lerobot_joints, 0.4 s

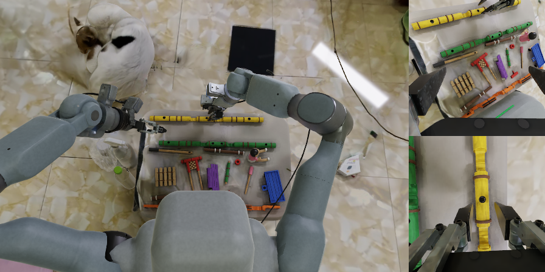R joints 38 71 -105 72 68 -19 -40, 553 -35 37, 2 34 -94, 100 -3 1, 30. L joints -101 -43 141 -118 -144 40 7, 405 153 278, 18 -50 -85, -35 -84 42, 101. Camera -4 -2 1285, 35 -1 -94, -1 -100 0
{"right_j1.pos": 38.0, "right_j2.pos": 71.2, "right_j3.pos": -104.9, "right_j4.pos": 71.7, "right_j5.pos": 68.2, "right_j6.pos": -18.5, "right_j7.pos": -39.9, "right_grip.pos": 30, "left_j1.pos": -100.7, "left_j2.pos": -43.0, "left_j3.pos": 140.8, "left_j4.pos": -117.8, "left_j5.pos": -144.5, "left_j6.pos": 40.1, "left_j7.pos": 6.7, "left_grip.pos": 100}

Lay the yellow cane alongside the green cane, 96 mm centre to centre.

{"right_j1.pos": 35.9, "right_j2.pos": 71.7, "right_j3.pos": -103.7, "right_j4.pos": 70.6, "right_j5.pos": 67.0, "right_j6.pos": -18.8, "right_j7.pos": -39.4, "right_grip.pos": 30, "left_j1.pos": -100.7, "left_j2.pos": -43.0, "left_j3.pos": 140.8, "left_j4.pos": -117.8, "left_j5.pos": -144.5, "left_j6.pos": 40.1, "left_j7.pos": 6.7, "left_grip.pos": 100}
